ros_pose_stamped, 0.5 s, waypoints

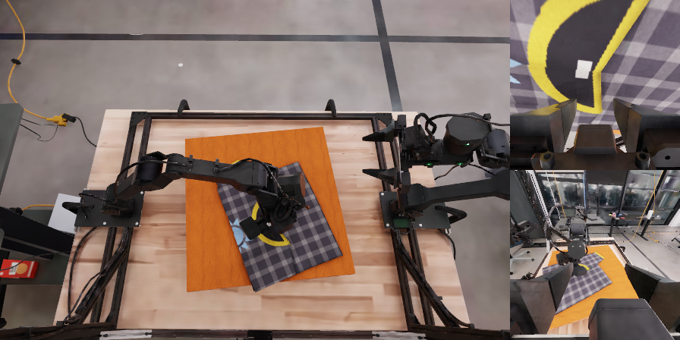R 25 -240 374, 12 94 -33, 99 -13 0, 80. L -93 -47 122, -43 -28 -86, 53 -85 1, 41. Camera -307 19 1024, 41 0 -91, 1 -100 0
right_pose: {position: {x: 0.0246, y: -0.2397, z: 0.3742}, orientation: {x: -0.611, y: -0.538, z: -0.436, w: 0.383}}
right_gripper: {position: 0.0798}
left_pose: {position: {x: -0.0928, y: -0.0473, z: 0.1219}, orientation: {x: 0.927, y: 0.266, z: -0.252, w: 0.076}}
left_gripper: {position: 0.0412}

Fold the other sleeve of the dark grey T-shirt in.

right_pose: {position: {x: 0.0247, y: -0.2396, z: 0.3745}, orientation: {x: -0.611, y: -0.538, z: -0.436, w: 0.383}}
left_pose: {position: {x: -0.0933, y: -0.0467, z: 0.1213}, orientation: {x: 0.926, y: 0.269, z: -0.252, w: 0.076}}
left_gripper: {position: 0.0000}
